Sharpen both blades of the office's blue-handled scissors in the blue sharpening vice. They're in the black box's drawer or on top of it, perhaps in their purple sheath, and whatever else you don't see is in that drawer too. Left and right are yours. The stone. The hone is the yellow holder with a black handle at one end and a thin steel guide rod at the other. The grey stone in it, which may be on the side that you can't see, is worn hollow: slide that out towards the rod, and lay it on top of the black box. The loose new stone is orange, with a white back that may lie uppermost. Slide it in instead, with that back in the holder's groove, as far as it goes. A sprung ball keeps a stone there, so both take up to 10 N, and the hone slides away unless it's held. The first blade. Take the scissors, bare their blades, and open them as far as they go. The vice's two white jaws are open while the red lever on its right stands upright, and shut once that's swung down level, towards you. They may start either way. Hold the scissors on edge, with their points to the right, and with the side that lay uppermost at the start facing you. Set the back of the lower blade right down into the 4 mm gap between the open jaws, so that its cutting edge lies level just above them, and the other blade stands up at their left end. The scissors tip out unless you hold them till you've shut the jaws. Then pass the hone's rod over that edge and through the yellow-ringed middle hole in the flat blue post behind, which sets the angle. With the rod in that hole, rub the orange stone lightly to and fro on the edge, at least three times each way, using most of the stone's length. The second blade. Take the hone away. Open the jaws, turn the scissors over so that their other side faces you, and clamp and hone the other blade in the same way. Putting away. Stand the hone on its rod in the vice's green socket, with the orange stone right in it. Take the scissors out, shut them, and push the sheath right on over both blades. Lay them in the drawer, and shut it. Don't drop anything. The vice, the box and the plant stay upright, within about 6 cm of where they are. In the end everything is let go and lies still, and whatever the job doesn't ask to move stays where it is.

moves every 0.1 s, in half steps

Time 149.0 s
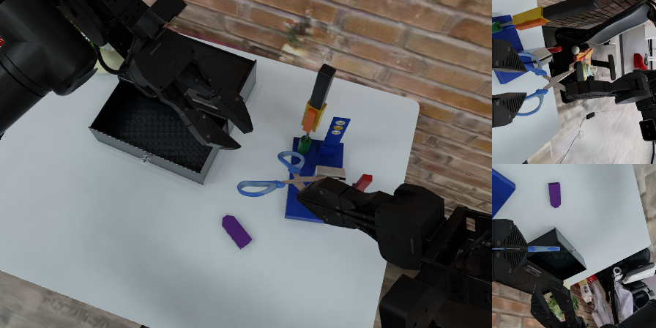C568 R517637296433559545468422554001e607610195 L496635316571552452444500417028e393616289

R511518494563442456500
R513516500565442457500
R511514502565442457500
R513510506567442456500
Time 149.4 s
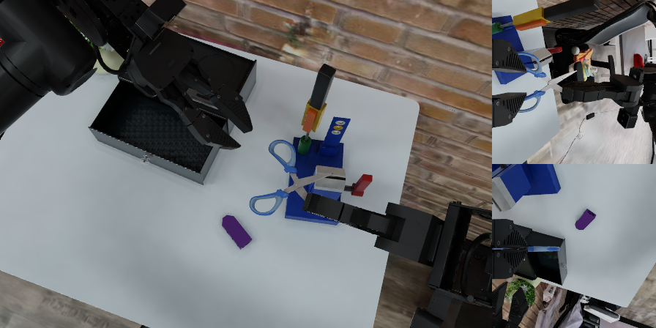C568 R519642294433560544431428491001e607609201 L496635317571552452444500417028e393616289

R512502510564446459500
R512500510558450461500 Le495490504
R508498510553454465500 Le495488504
R505496509550456469500e493510505
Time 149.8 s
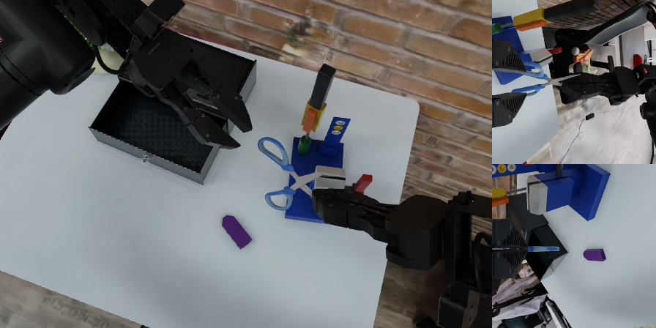C568 R522643296433560544427459445001e606609205 L496635317571552452444500417028e392615289

R505496507547458470500e500504496
R502498506545460471500
R501502502533472479500
R499506496520480486500
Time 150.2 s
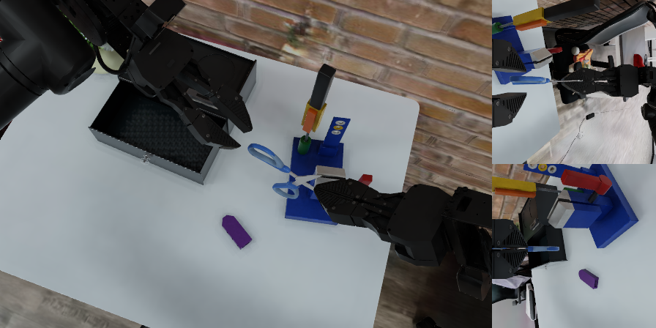C568 R523642298433559545441494419001e606609203 L496635317571552452444500417028e392615289

R499504498508490493500
hold
hold
hold
